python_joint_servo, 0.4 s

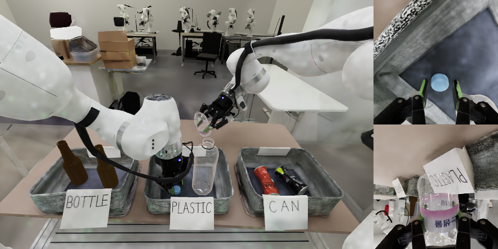R joints 10 19 7 -104 47 97 46, 475 -69 144, -48 65 -60, -74 -66 -13, 44. L joints -25 -6 -27 -146 -17 142 -87, 267 31 31, -6 -12 -99, 78 -63 3, 43. Camera -101 14 560, 82 -3 -57, -1 -100 3
right.servo_j([0.177, 0.337, 0.123, -1.823, 0.823, 1.695, 0.809])
right.gripper.move(0.044)
left.servo_j([-0.437, -0.112, -0.475, -2.548, -0.298, 2.487, -1.525])
left.gripper.move(0.043)

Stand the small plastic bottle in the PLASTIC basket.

right.gripper.move(0.005)
left.servo_j([-0.435, -0.224, -0.441, -2.458, -0.234, 2.427, -1.367])
left.gripper.move(0.044)
